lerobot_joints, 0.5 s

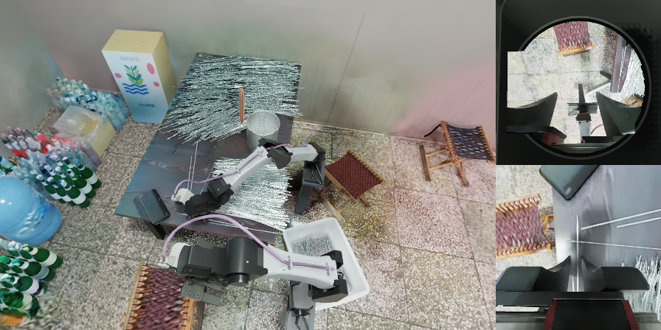R joints 45 148 129 -41 27 38, 458 69 518, 65 0 -76, -1 -100 0, 22. L joints 10 86 111 -87 6 9, 281 348 805, 49 -2 -87, -1 -100 2, 87. Camera 148 500 1594, 12 -56 -82, -98 -21 0
{"right_j1.pos": 45.1, "right_j2.pos": 147.7, "right_j3.pos": 129.3, "right_j4.pos": -40.7, "right_j5.pos": 27.4, "right_j6.pos": 38.1, "right_grip.pos": 26, "left_j1.pos": 10.1, "left_j2.pos": 86.0, "left_j3.pos": 111.0, "left_j4.pos": -86.6, "left_j5.pos": 6.0, "left_j6.pos": 8.8, "left_grip.pos": 100}

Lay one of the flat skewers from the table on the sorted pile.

{"right_j1.pos": 45.0, "right_j2.pos": 149.9, "right_j3.pos": 131.1, "right_j4.pos": -42.3, "right_j5.pos": 27.2, "right_j6.pos": 38.2, "right_grip.pos": 27, "left_j1.pos": 10.1, "left_j2.pos": 86.0, "left_j3.pos": 111.0, "left_j4.pos": -86.6, "left_j5.pos": 6.0, "left_j6.pos": 8.8, "left_grip.pos": 100}
